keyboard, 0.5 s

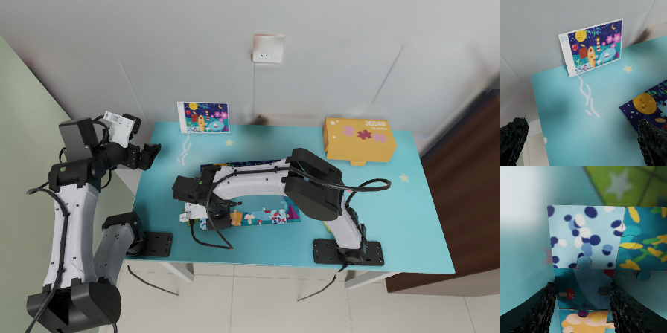R -83 813 278, 2 100 0, -9 0 100, 48. L -290 628 438, 36 57 74, 90 -1 -43, 94. Camera 826, 1 87 50, 100 -1 0

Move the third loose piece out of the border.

R> d7 r47 w5 i1 e1 j6 x16 L> d6 f2 s3 k1 e1 j1
